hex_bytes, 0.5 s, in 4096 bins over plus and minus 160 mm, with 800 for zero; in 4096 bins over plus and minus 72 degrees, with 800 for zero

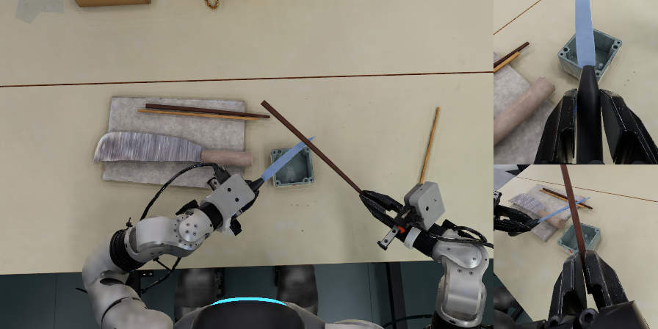R 204 688 68, -68 43 59, 66 2 75, 5. L 9 754 89, 63 59 50, 61 1 -79, 20. Camera 850, 0 98 18, 100 0 0

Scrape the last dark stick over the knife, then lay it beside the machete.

8307EA81182780B7F6FFF8AF8B08E284C7F37DDFFF
